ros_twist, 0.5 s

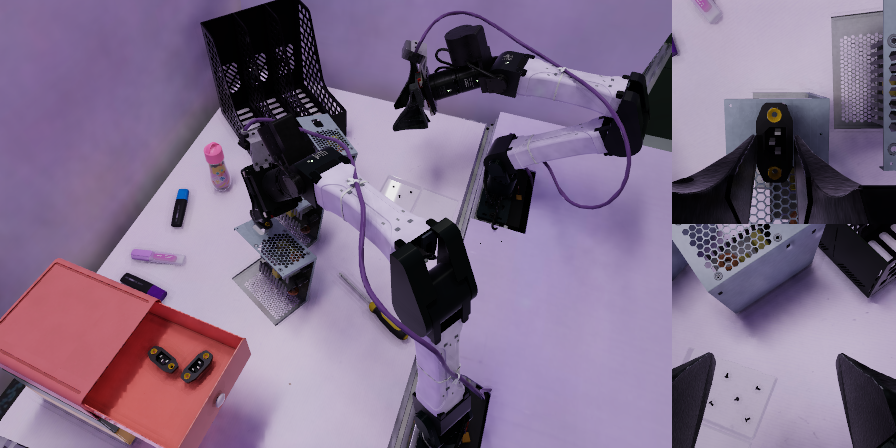R 266 -277 188, 87 28 -40, 24 -96 -13, 82. L 431 81 188, 69 -17 -71, -45 -86 -23, 24. Camera 84 595 942, 21 -57 -80, -94 -35 0

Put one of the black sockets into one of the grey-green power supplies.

right_twist: {linear: {x: 0.000, y: 0.000, z: 0.000}, angular: {x: 0.00, y: 0.00, z: 0.00}}
right_gripper: {position: 0.082}
left_twist: {linear: {x: 0.003, y: -0.003, z: -0.029}, angular: {x: 0.03, y: 0.05, z: 0.00}}
left_gripper: {position: 0.017}
